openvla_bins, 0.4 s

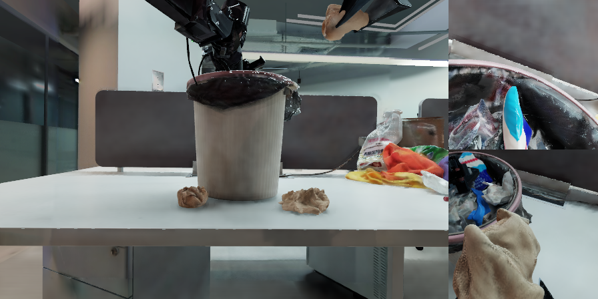R 225 -225 428, -33 46 82, 93 1 37, 42. L 25 -145 629, 10 30 95, 89 -45 5, 40. Camera 112, 2 -100 -1

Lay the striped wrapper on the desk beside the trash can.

128 128 128 128 128 128 0 129 133 138 128 128 128 116
